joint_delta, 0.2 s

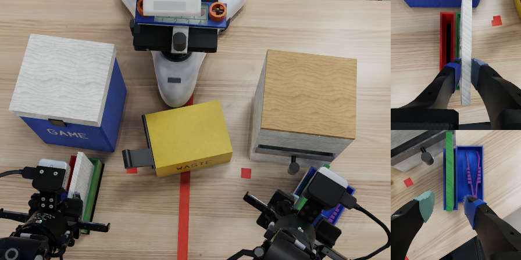R joints -30 -3 -7 130 -12 -37 -56, 196 -187 159, 50 -31 -81, -53 -85 0, 33. L joints 29 -19 -2 118 -17 3 45, 209 186 108, 58 -7 -81, -10 -99 1, 9. Camera 58 -25 903, 33 1 -94, 4 -100 0

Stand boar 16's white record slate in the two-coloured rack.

R497499500496504498508501 L500501500499501499498525
